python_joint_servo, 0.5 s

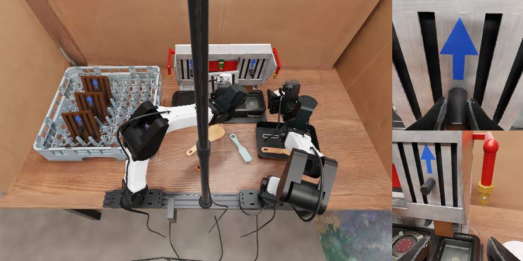R joints -19 69 28 29 -30 -5, 373 -291 242, 97 19 -16, 19 -98 -1, 42. L joints -55 109 80 -5 -45 -34, 396 -93 214, 90 -7 -42, -1 -99 13, 16. Camera -196 12 880, 52 1 -86, 1 -100 -1
right.servo_j([-0.339, 1.204, 0.484, 0.500, -0.530, -0.079])
right.gripper.move(0.042)
left.servo_j([-0.951, 1.909, 1.388, -0.096, -0.779, -0.592])
left.gripper.move(0.016)

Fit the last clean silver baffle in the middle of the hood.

left.servo_j([-0.898, 2.007, 1.410, -0.012, -0.803, -0.454])
left.gripper.move(0.000)
